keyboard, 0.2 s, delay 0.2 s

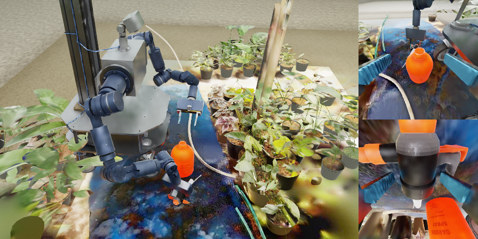R 10 1366 1245, 16 94 31, -86 -1 50, 80. L 47 1114 1586, -18 47 -86, -98 0 21, 92. Camera 1410, 0 56 83, 100 0 0

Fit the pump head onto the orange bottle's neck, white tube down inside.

R> d1 f5 w1 x35
